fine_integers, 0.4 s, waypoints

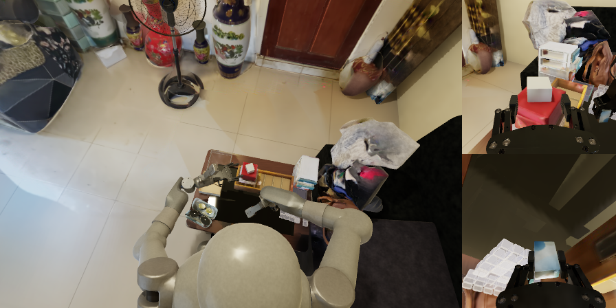R 374 -179 64, 10 -20 -98, 88 48 0, 30. L 499 19 225, 38 -92 -4, -93 -38 0, 57. Camera 69 42 1350, 42 1 -91, 6 -100 1
37353,-17919,6431,15068,25337,-1725,3044,49880,1889,22534,15207,-10249,14695,5719

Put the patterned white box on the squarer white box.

37700,-17663,7234,15667,25131,-1068,2536,49307,2852,22857,15243,-10211,14616,6940
